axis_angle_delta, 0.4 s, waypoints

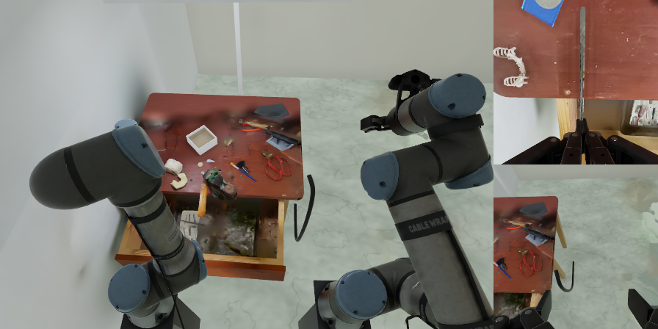R 374 -368 439, 50 0 -87, -2 -100 -2, 88. L 390 432 20, -31 9 -95, -6 -100 -7, 3. Camera -171 -31 1068, 56 3 -83, 3 -100 -2

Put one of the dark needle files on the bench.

left position: 1.5 1.8 -0.8; rotation: 0.02 0.19 -0.98 11.1; gripper: 0.0
